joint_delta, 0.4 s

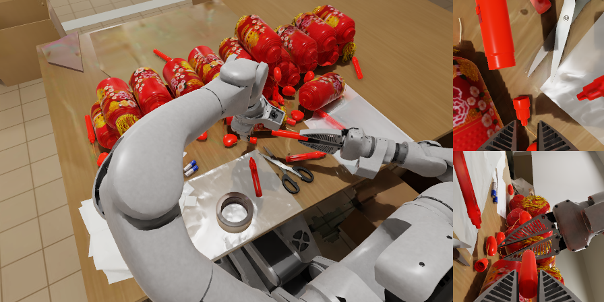R joints -155 -29 57 -147 -22 39 8, 345 -188 116, 77 64 -5, 8 -2 100, 20. L joints -48 23 116 -107 -37 13 -57, 475 -84 67, 20 -24 -95, -51 80 -31, 20. Camera 55 287 749, 48 -33 -81, -56 -83 0

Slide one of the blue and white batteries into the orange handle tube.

R500500500500500500500480 L488552520475597373499501
